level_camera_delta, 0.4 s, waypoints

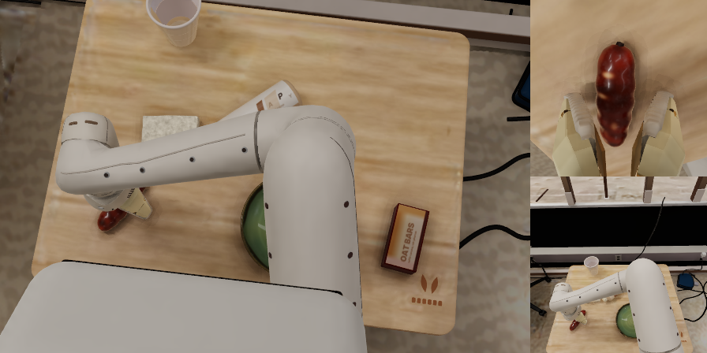R -267 1322 293, -1 100 -1, 83 0 -56, 80. Camera 1348, 0 97 25, 100 0 0

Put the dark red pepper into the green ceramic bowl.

R500509499500500500495
